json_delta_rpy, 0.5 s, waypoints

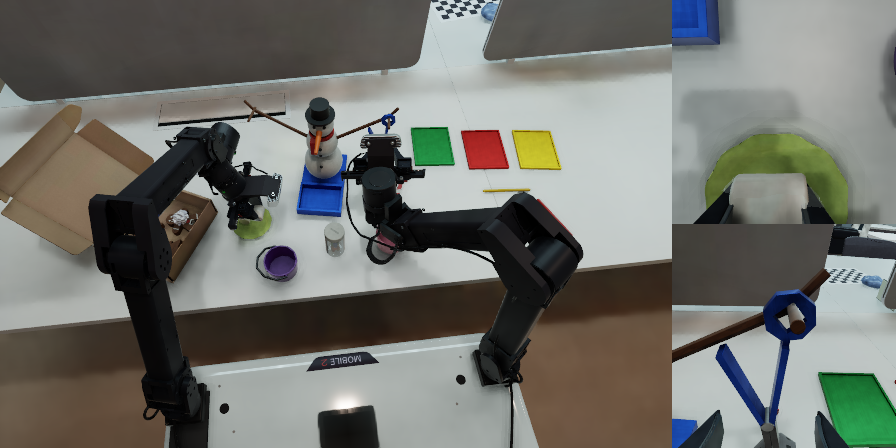R 442 -143 167, 97 -21 -15, -19 -98 11, 48. L 389 154 58, -6 -31 -95, -98 21 -1, 31. Camera -101 5 824, 49 -3 -87, -11 -99 -2

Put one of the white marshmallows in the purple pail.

{"right": {"position": {"x": -26.6, "y": 7.2, "z": 2.9}, "rotation": {"roll": 0.4, "pitch": -0.1, "yaw": 0.3}, "grip": 0.54}, "left": {"position": {"x": -63.0, "y": -27.4, "z": 31.1}, "rotation": {"roll": 7.7, "pitch": -1.2, "yaw": 0.6}, "grip": 0.34}}
